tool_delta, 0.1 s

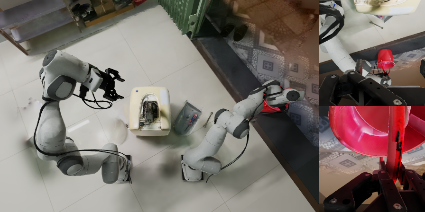R 1012 1241 512, 49 79 37, -59 -1 81, 20. L -158 796 342, 61 79 1, -1 0 100, 87. Camera 1564, 2 95 31, 100 -3 0

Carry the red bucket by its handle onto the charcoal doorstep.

R501498503501500499480 L500500500500500500501
